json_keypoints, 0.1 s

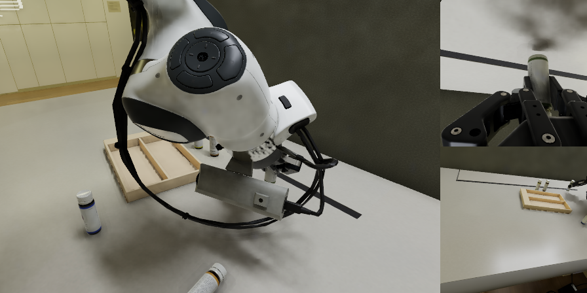R 758 -219 57, 66 28 -70, -35 94 4, 24. Camera 385 -513 334, 57 69 -44, 77 -64 -1
{"arm": {"points": [678.6, -252.5, 141.1, 765.6, -240.1, 56.5, 750.0, -198.7, 58.1]}}

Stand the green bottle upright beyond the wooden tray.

{"arm": {"points": [677.4, -262.1, 128.1, 761.9, -242.2, 44.6, 754.9, -223.0, 44.6]}}
